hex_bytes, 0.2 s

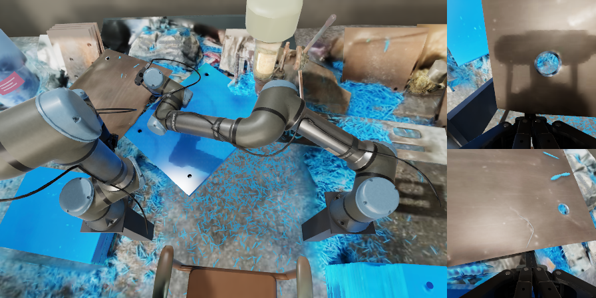R -332 981 808, -19 84 50, 56 -33 76, 1. L -506 996 473, 9 96 -28, 48 20 86, 1. Camera 1005, -2 89 45, 100 2 0

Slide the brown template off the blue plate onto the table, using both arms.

80C7D67EA80F7F1826FFF8467D07FB8067FE830FFF
